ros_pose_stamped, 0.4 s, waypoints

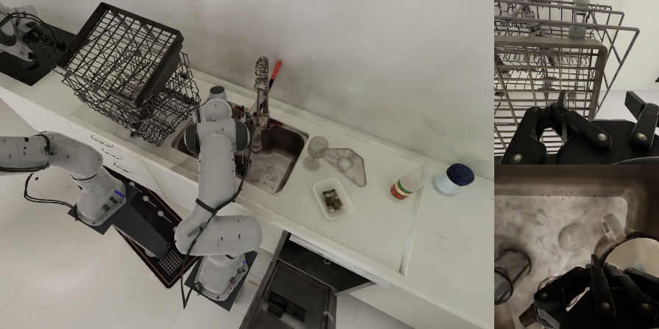R 617 81 109, 3 -1 -100, 100 -1 3, 6. L 352 653 638, 49 2 -87, 0 100 2, 89. Camera -160 -481 1370, 45 24 -86, 47 -88 0
right_pose: {position: {x: 0.6171, y: 0.0810, z: 0.1095}, orientation: {x: 0.712, y: 0.702, z: 0.008, w: 0.012}}
right_gripper: {position: 0.0064}
left_pose: {position: {x: 0.3519, y: 0.6530, z: 0.6381}, orientation: {x: 0.002, y: 0.967, z: 0.009, w: 0.255}}
left_gripper: {position: 0.0887}

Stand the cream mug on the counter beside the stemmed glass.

right_pose: {position: {x: 0.4989, y: 0.0367, z: 0.2501}, orientation: {x: 0.663, y: 0.748, z: -0.009, w: 0.005}}
right_gripper: {position: 0.0002}
left_gripper: {position: 0.0888}
